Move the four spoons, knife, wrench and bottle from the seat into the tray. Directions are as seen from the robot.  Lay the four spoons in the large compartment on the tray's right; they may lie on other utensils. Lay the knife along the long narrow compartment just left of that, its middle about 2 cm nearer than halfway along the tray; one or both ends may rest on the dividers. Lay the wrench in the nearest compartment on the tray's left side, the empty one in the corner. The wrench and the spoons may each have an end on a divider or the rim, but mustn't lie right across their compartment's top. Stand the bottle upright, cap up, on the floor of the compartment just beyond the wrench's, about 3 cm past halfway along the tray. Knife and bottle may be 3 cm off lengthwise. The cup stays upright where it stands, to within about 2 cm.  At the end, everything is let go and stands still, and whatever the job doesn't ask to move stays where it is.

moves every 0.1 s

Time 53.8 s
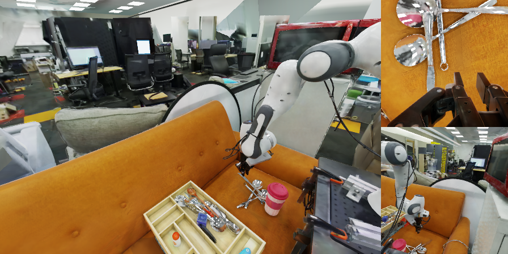C530 R578684419504600493406502467024e604520379

R548551536504500502500
R531544527503498502500
R518537520503497502500
R504524513503496502500
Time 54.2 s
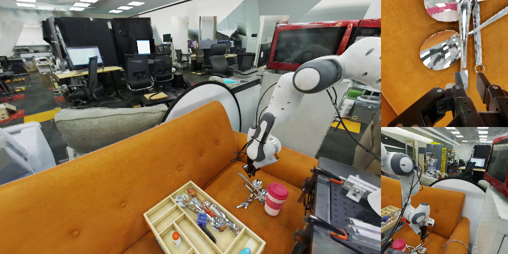C530 R590695425505600494405502470024e609530386

R496513508503495502500
R494506506503495502500
R494502505502495502500
R495501503502495502500
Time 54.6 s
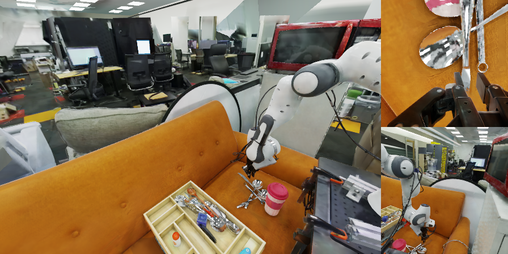C530 R590698427504600495405502470024e610533386

R496501502502495502500
R497502501502496502500
R498502500501497501500
R499501499
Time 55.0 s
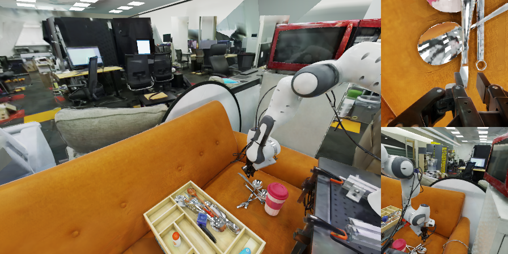C530 R589698427503600496406502466024e610534386

hold
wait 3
R500506500
R500513499
R500526499
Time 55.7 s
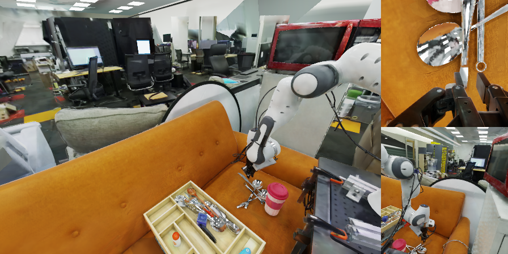C530 R589700427503600496406502466024e610535386

R500538499
R500539500
R500536501
R499528503
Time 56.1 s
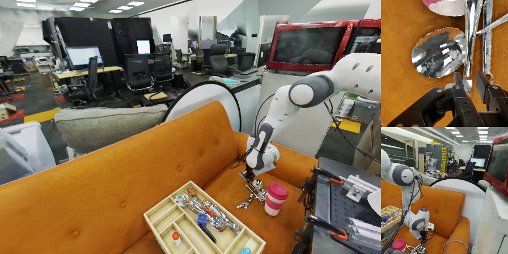C530 R590709426503600496406502466024e610543386

R498520504
R497513505
R497509504
R498506503
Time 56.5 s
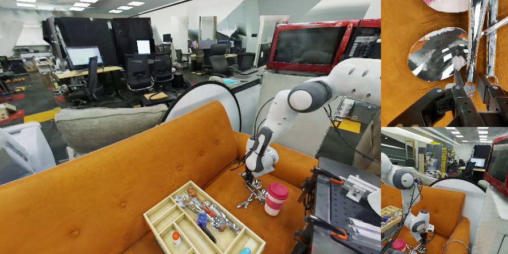C530 R590712426503600496406501465024e610547386

R499504501
R500504500
R500503500
R500503500
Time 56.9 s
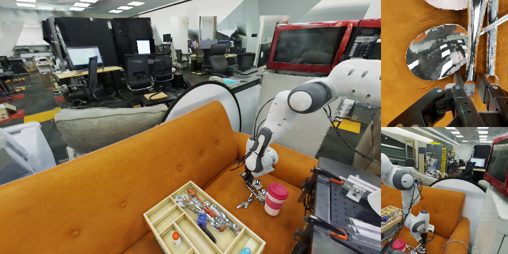C530 R590713427503600497406501466024e610548386

R500502500
hold
hold
hold
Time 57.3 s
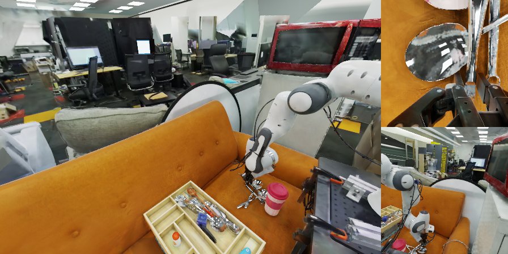C530 R590714427503600497406501466024e611549386

hold
hold
R500499499500500500476
R501499499500500500476
R501499499500500500480
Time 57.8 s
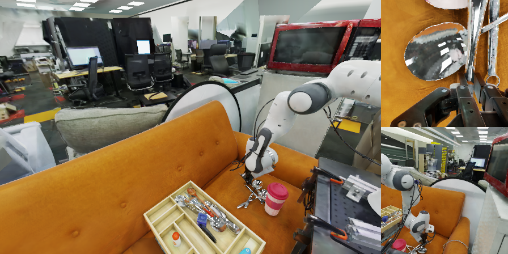C530 R589714427503600497406501465015e611549386

R501499499500500500485
R501499499500500500485
R501499499500500500485
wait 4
R501497499
R501495499
R500487499
R500480499
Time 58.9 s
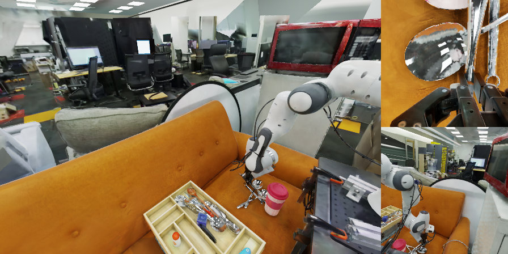C530 R589713427503600497406501465015e611548386

R500470500
R499462501
R499460501
R500460499
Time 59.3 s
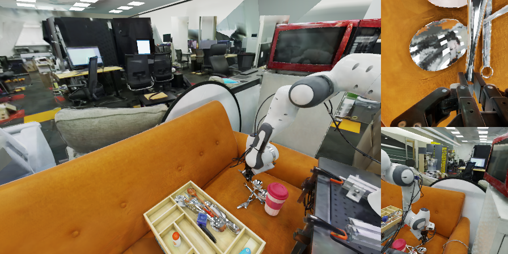C530 R589706428502600497406501465015e610542386

R501466498
R502472496
R502479496
R502483497
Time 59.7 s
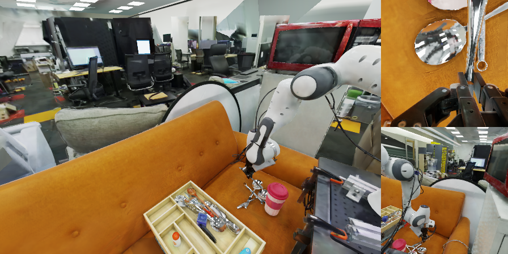C530 R589700428502600497406501466015e610536386

R501487498
R501490499
R500491499
R500492500
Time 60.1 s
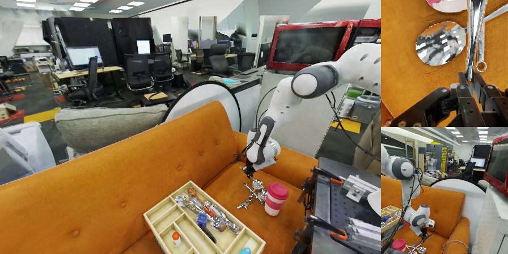C530 R589699427503600496406501466015e610534386

R500492500
R499492500
R499493500
R500494500
R500497500
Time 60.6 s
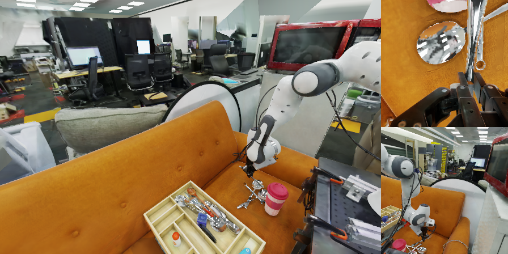C530 R589697427503600496406501466015e610533386

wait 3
R499502501
R499502501
R499502501
R499502501
R499502501
R499502501
R499502501
R500502501
R500502501
R500502501
R500502501
R500502501
hold
R495498496
R490494492
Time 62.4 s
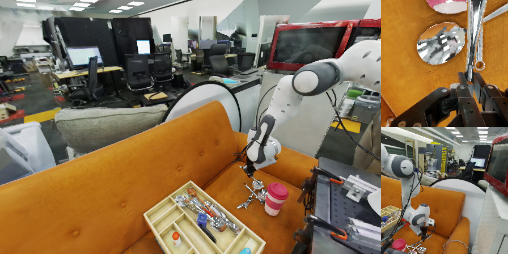C530 R589697427502600497406501465015e609532386

R477482480501498500490
R466471468501498500490
R455458453502497500490
R448447444502497500490
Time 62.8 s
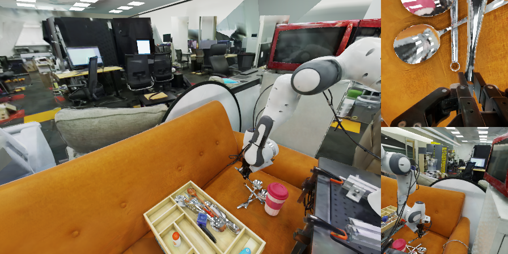C530 R578693420501600499408500460015e604528381

R446441438503496501490
R448438437503496501490
R452439437503496501490
R454441438504496501490
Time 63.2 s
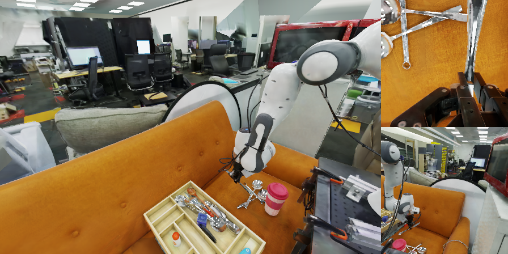C530 R560682404498600502411499454015e594518369

R456444440504495501490
R456446442505495501490
R455448443505495501490
R454450443505495501490
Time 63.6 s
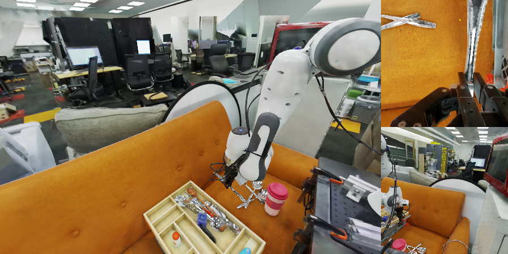C530 R539667383494600507417499445015e586506350

R452453442505495501490
R452456442504496501490
R451461441504496501490
R450465441503496500490
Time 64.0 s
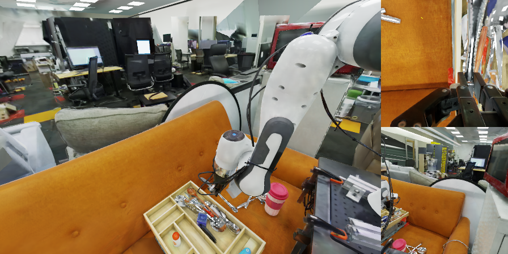C530 R524658367490599511421499438015e582501333

R446473438503497500490
R442480435503497500490
R443498435502498500490
R443515436502499500490
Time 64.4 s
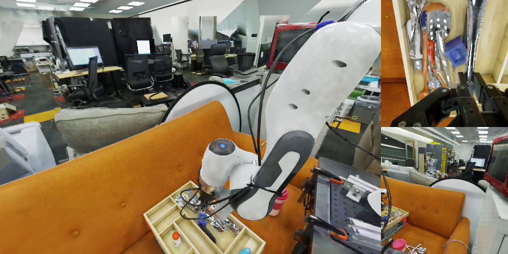C530 R507651345487598513426499433015e581500316

R457539456
R468557475
R482563495502502499490
R489561507502503499490
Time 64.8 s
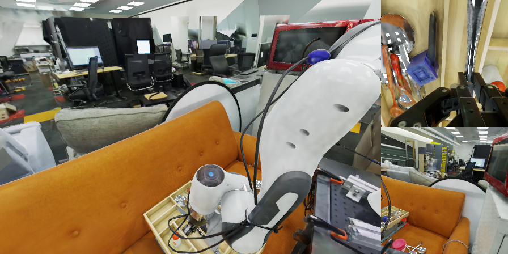C530 R497664332487598514428500431015e576514308

R491550509501503500490
R490539507500503501490
R490529505499503501490
R490522504499503501490
